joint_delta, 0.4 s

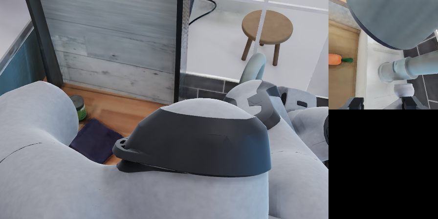R joints -122 59 57 -132 -29 156 -97, 347 -378 213, 50 32 -80, 85 -3 52, 42. Camera -229 -294 949, 62 16 -77, 25 -97 0

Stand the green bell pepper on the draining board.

R501499506502501496504502
